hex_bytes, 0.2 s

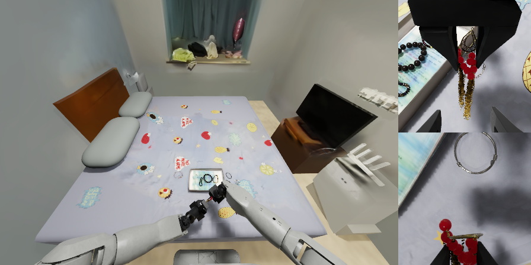R 97 932 291, -27 96 6, 59 21 -78, 22. L 39 911 244, 60 52 61, 60 21 -77, 40. Base. Camera 1041, 0 70 71, 100 0 0

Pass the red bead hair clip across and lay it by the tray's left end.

80E8017FE803805807FFF7F780F83A80181280788F800800800
